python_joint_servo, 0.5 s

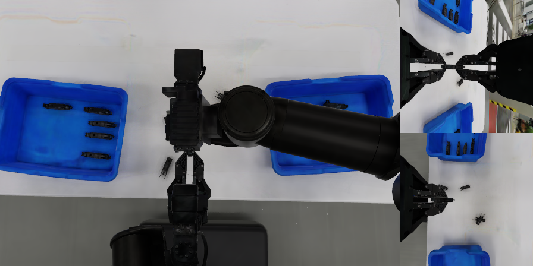R joints -86 -20 96 -95 -167 14 -80, 397 30 149, 2 0 -100, 1 -100 0, 13. L joints 3 26 -49 -136 50 37 76, 346 30 116, 79 0 -61, 1 -100 1, 13. Camera 300 8 851, 14 0 -99, 2 -100 0
right.servo_j([-1.503, -0.350, 1.679, -1.664, -2.919, 0.245, -1.390])
right.gripper.move(0.013)
left.servo_j([0.052, 0.447, -0.847, -2.381, 0.877, 0.639, 1.333])
left.gripper.move(0.013)

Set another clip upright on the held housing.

right.servo_j([-1.515, -0.351, 1.704, -1.673, -2.924, 0.235, -1.369])
right.gripper.move(0.000)
left.servo_j([0.091, 0.417, -0.811, -2.389, 0.838, 0.681, 1.299])
left.gripper.move(0.000)
